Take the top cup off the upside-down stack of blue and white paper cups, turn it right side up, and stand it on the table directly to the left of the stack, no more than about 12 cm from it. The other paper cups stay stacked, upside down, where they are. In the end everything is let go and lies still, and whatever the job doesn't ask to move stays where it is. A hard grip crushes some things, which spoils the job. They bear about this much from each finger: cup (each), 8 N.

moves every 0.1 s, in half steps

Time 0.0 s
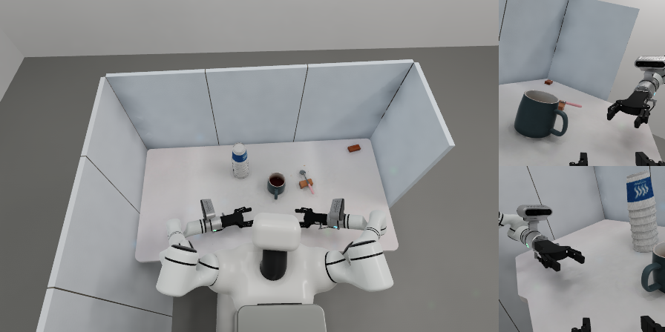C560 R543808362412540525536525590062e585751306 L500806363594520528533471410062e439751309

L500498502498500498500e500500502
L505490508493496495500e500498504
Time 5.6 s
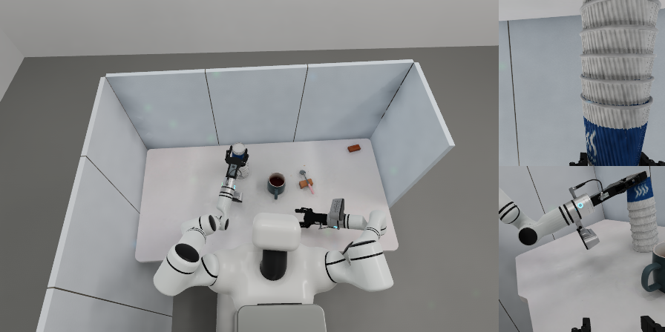C560 R543808362412540525536525590062e585751306 L485773429524481595403500524062e456741329

hold
hold
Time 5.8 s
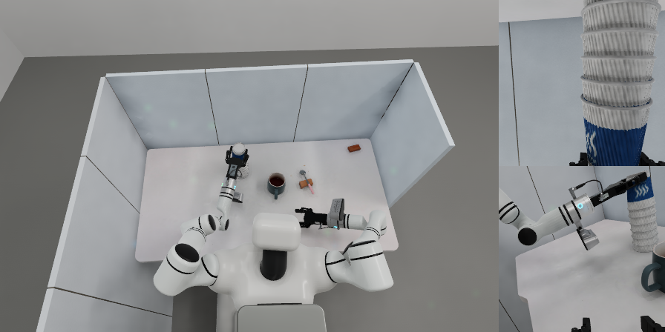C560 R543808362412540525536525590062e585751306 L485773429524481595403500525062e456741329

hold
L498498502500500500495
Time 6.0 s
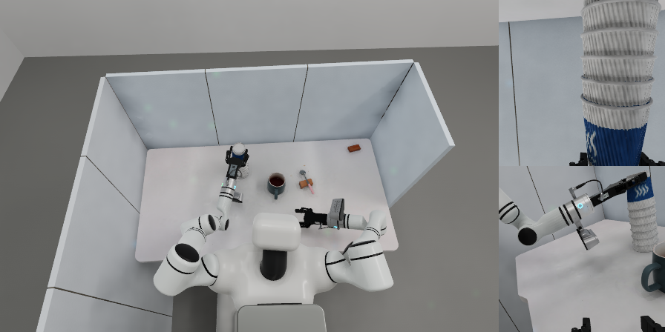C560 R543808362412540525536525590062e585751306 L485773429524481595403500525062e456741329

L498500500500500500495
hold
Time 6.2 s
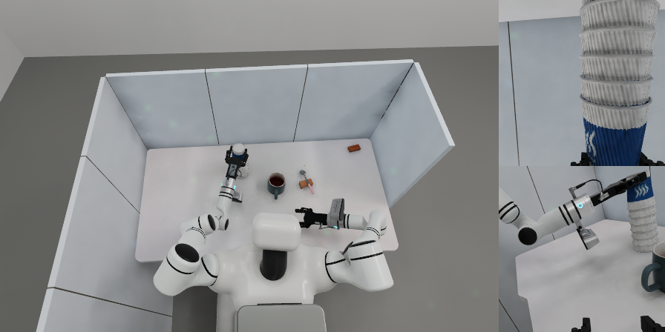C560 R543808362412540525536525590062e585751306 L484773429524481595403500525059e456741329

hold
hold
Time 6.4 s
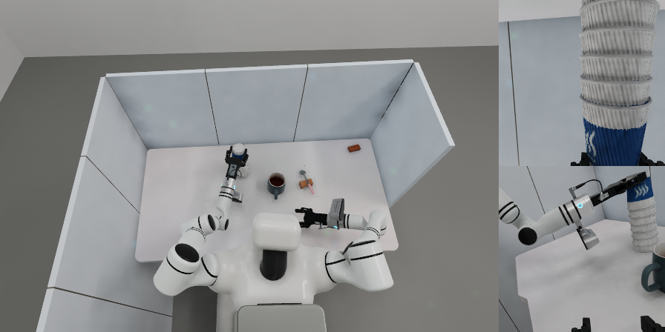C560 R543808362412540525536525590062e585751306 L484773429524481595403500525059e456741329

hold
L500488500
L500476500
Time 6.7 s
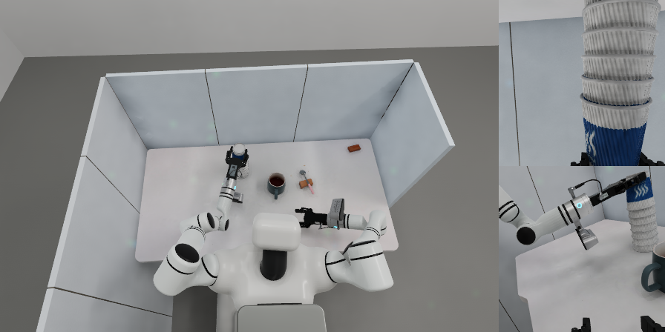C560 R543808362412540525536525590062e585751306 L485773429524482595403500525059e455738331

L498448504
L495430507
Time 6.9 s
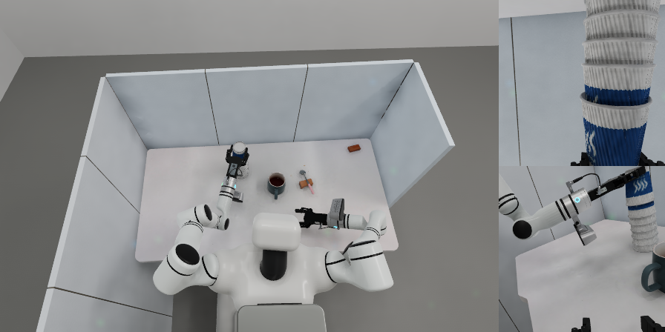C560 R543808362412540525536525590062e585751306 L485768428524482595403500525059e453733337

L495416508
L493412509
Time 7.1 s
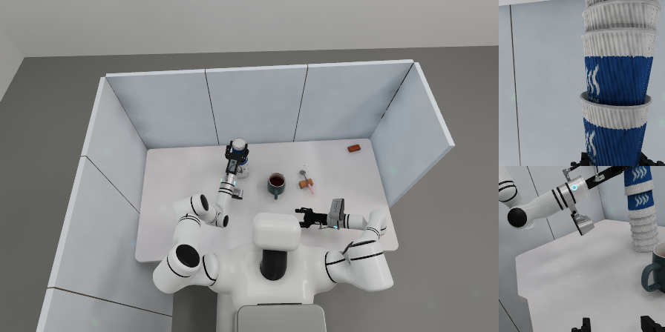C560 R543808362412540525536525590062e585751306 L485760429524482595403500525059e451725342

L495422507
L495432507
